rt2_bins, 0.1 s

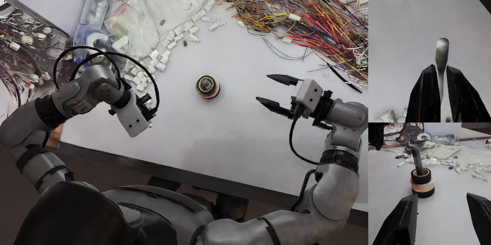R 309 -161 107, 25 96 -13, 97 -26 -2, 49. L 201 117 95, -25 -21 -94, -70 71 3, 10. Camera 173 -157 708, 5 27 -96, 19 -95 -26

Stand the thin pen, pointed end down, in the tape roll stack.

0 128 128 128 128 128 128 95 136 123 136 113 141 143 255
